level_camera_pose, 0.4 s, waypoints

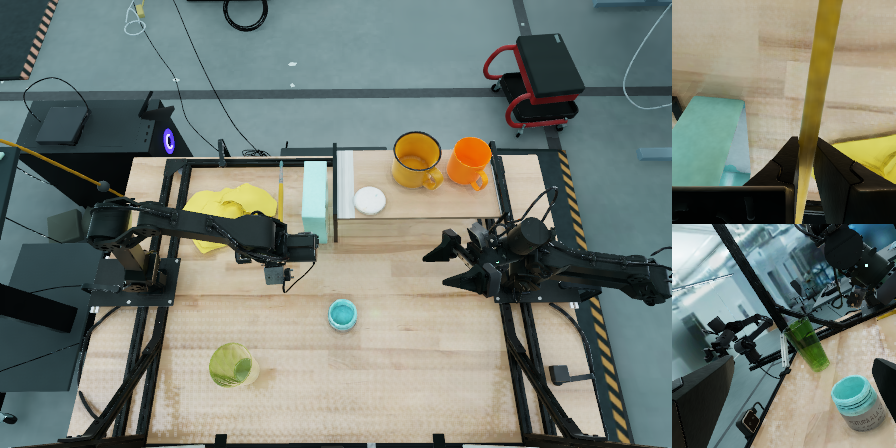R 201 792 258, -95 -10 -29, -30 55 78, 80. L -146 909 359, 1 92 39, -100 4 -5, 9. Camera 1012, -1 91 42, 100 1 0
R550698315405490471470555578080 L463727340501592539400504495009

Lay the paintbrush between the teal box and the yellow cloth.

L465740343499592539400499500000
